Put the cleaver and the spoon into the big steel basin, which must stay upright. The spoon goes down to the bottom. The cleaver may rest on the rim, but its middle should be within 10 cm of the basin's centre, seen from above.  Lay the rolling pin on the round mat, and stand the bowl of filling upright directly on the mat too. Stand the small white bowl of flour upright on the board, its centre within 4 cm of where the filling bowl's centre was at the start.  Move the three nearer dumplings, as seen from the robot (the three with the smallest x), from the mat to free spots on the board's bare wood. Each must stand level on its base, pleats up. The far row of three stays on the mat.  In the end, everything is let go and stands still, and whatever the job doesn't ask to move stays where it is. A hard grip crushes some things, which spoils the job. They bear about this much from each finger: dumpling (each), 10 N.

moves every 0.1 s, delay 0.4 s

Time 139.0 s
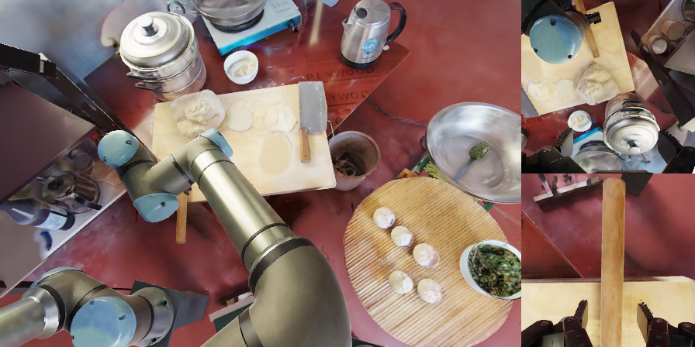C567 R411695320499600503400499495055 L393581340509588546403498523088

R500512500
R500508499
R500507499
R500505500500500499460
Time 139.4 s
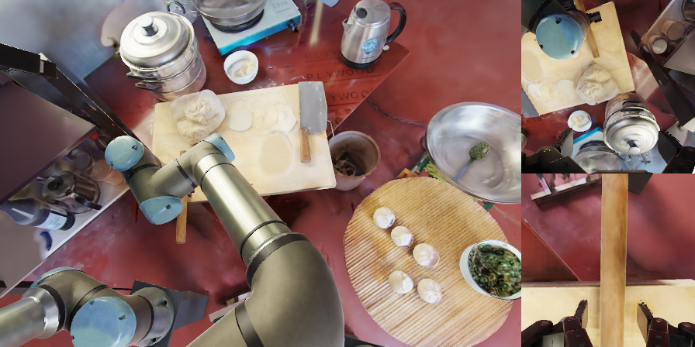C567 R411700320499600503400499495055 L393581340509588546403498523088

R500504500500500499460
R500502500500500500460
R500501500500500500463
R501501500500500500471
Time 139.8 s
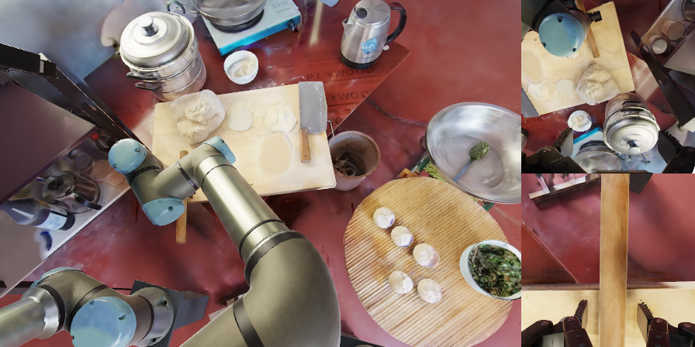C567 R411703320499600503400499495054 L393581340509588546403498523088

R501501500500500500471
R500499500500500500471
R500496499
R499491499
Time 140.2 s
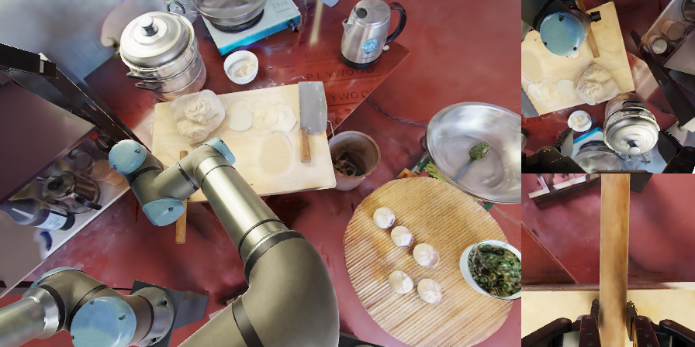C567 R410703320499600503400499495029 L393581340509588546403498523088

R498485499
R498482499
R498482498
R498482499
R497482499
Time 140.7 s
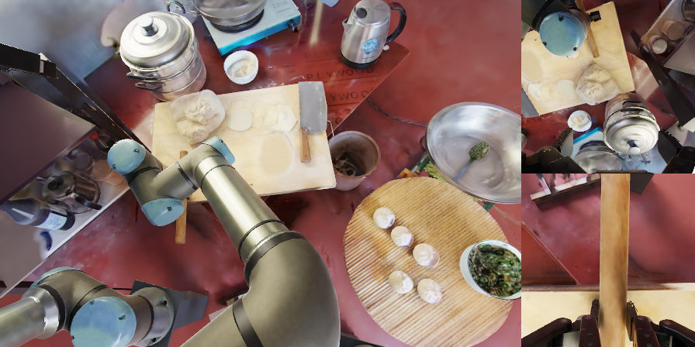C567 R411702319499600503400500495029 L393581340509588546403498523088

R498481499
R498482498
R498482499
R498482499
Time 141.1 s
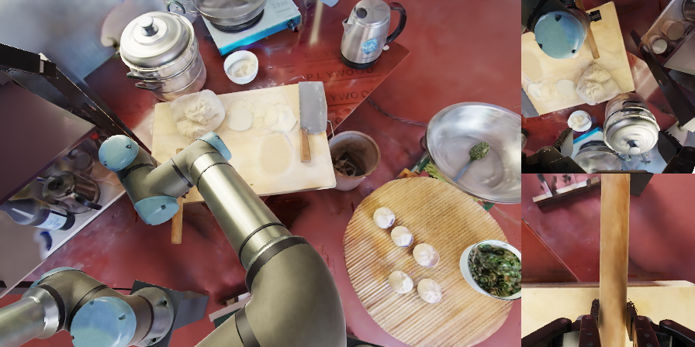C567 R410696319499600503400499495029 L393581340509588546403498523088

R498482499
R498482499
R498488499
R499493500
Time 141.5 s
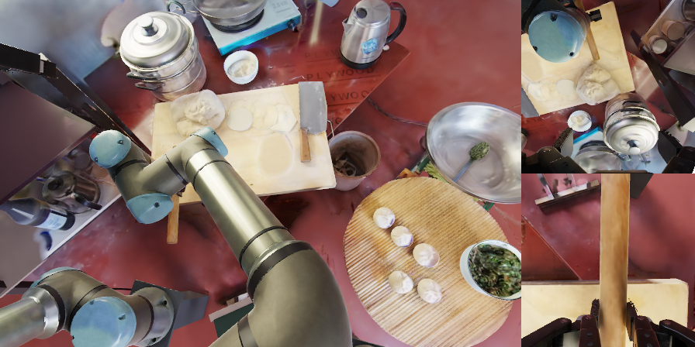C567 R409690318499600503400499495029 L393581340509588546403498523088

R500498500
hold
hold
hold
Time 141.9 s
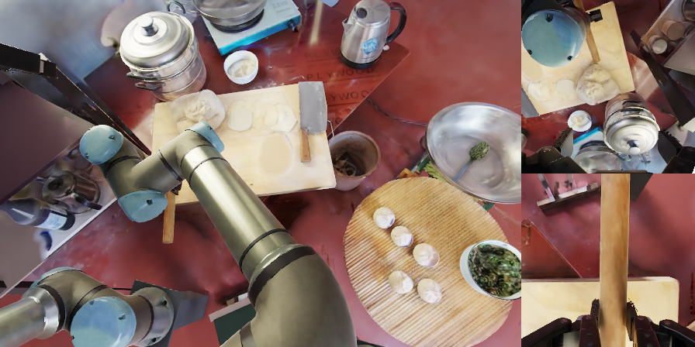C567 R409685318499600503400499495029 L393581340509588546403498523088

hold
R505500504500501500490
R519501514500505500490
R540503529499512500490
R563505543499518501490
R585507552499524501490
R606508555500528501490
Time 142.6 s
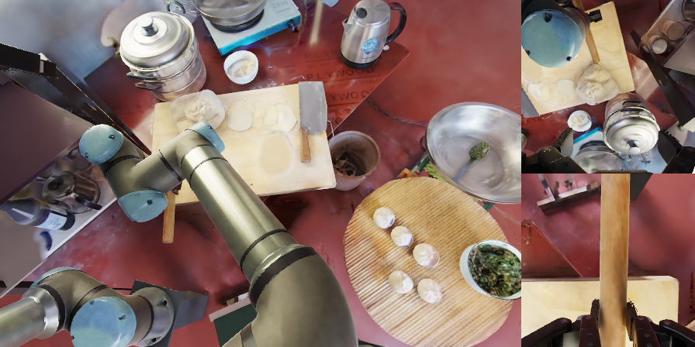C567 R410685318499600503400499496029 L393581340509588546403498523088

R624509553499533501490
R639510546499536501490
R650511536499539501490
R658512522500540501490
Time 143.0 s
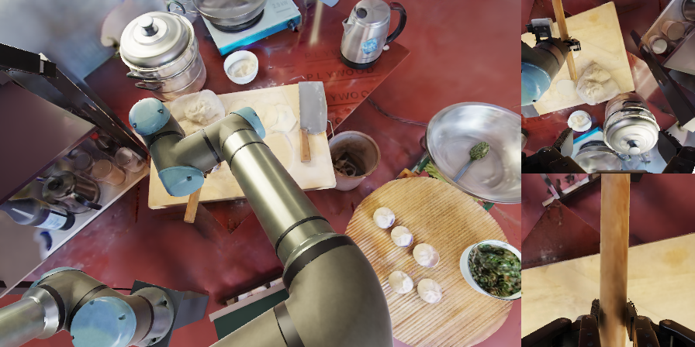C567 R440687337499600502403499525029 L393581340509588546403498523088

R601508509500526501490
R602508498500527501490
R615510488500531501490
R603509489500527501490
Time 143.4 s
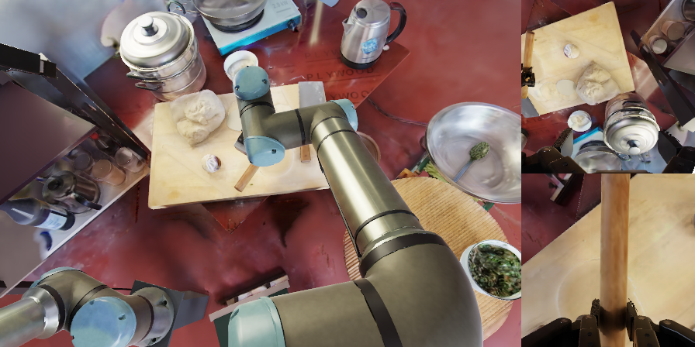C567 R494691351499600502426498567029 L393581340509588546403498523088

R594508480500526501490
R602510468500531502490
R634513449500541502490
R616512442500538502490
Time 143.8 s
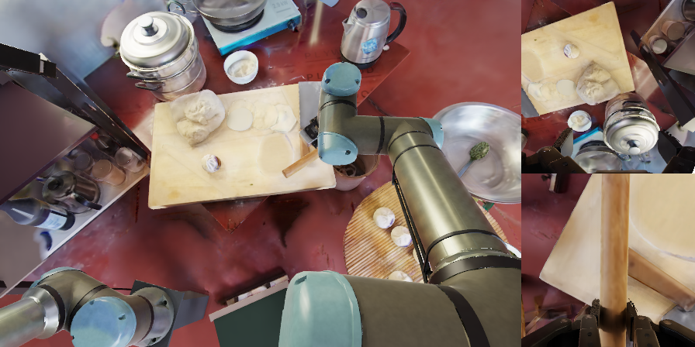C567 R529694349499600502451498587029 L393581340509588546403498523088

R599511439500535501490
R582510440500532501490
R566509445500527501490
R550507453500522501490
